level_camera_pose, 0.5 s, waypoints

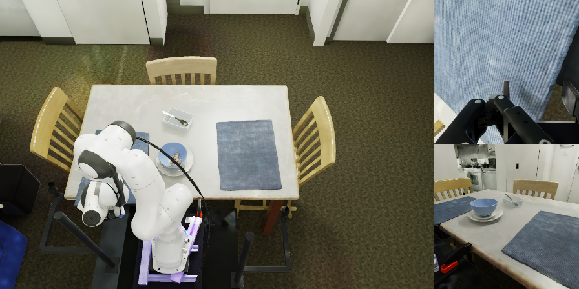R -545 1559 661, -17 82 55, 24 58 -78, 60. Camera 1563, 1 84 54, 100 -1 0
R364890415483582555524558422060

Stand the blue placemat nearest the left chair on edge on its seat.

hold
